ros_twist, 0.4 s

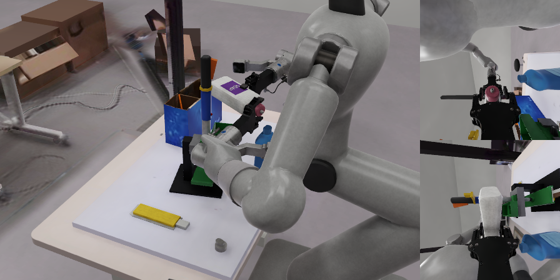R 277 -79 282, 27 96 -8, 4 -10 -99, 48. L 209 -14 271, -17 -98 11, 3 -12 -99, 59. Camera -165 1132 935, 35 -76 -54, -91 -42 0

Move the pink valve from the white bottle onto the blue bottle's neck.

right_twist: {linear: {x: 0.000, y: -0.001, z: -0.002}, angular: {x: -0.01, y: 0.00, z: 0.00}}
right_gripper: {position: 0.003}
left_twist: {linear: {x: 0.002, y: 0.000, z: 0.002}, angular: {x: 0.00, y: -0.02, z: 0.00}}
left_gripper: {position: 0.000}
